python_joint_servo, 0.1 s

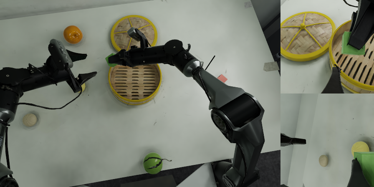R joints 20 127 -96 81 51 -34, 458 50 151, 21 90 -39, 22 -43 -88, 29. L joints 1 102 -79 -63 60 102, 425 133 206, 35 -77 -54, -93 -36 -9, 63. Camera 156 6 748, 26 -5 -96, -16 -99 0
right.servo_j([0.355, 2.225, -1.680, 1.416, 0.888, -0.596])
right.gripper.move(0.029)
left.servo_j([0.021, 1.773, -1.376, -1.104, 1.046, 1.772])
left.gripper.move(0.063)

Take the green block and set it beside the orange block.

right.gripper.move(0.000)
left.servo_j([0.047, 1.746, -1.361, -1.085, 1.047, 1.744])
left.gripper.move(0.064)
